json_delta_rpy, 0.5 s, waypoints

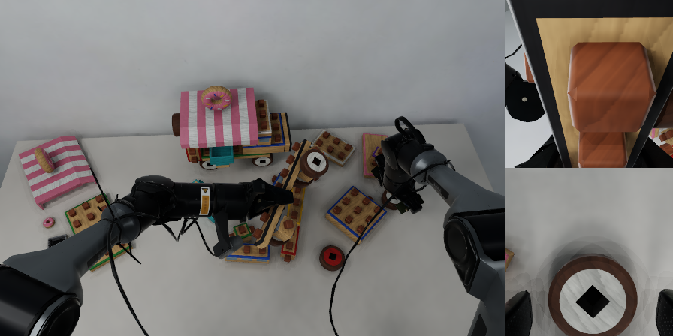R 414 -331 33, 8 -25 -96, -94 -34 1, 71. L 325 -52 198, 10 -95 -31, 18 32 -93, 31. Camera 14 15 800, 54 -3 -84, -5 -100 0

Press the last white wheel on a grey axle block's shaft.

{"right": {"position": {"x": 1.8, "y": -3.5, "z": -14.3}, "rotation": {"roll": 0.0, "pitch": -0.3, "yaw": 0.0}, "grip": 0.72}, "left": {"position": {"x": -1.0, "y": 0.0, "z": 2.2}, "rotation": {"roll": 0.0, "pitch": -0.3, "yaw": -0.2}, "grip": 0.00}}
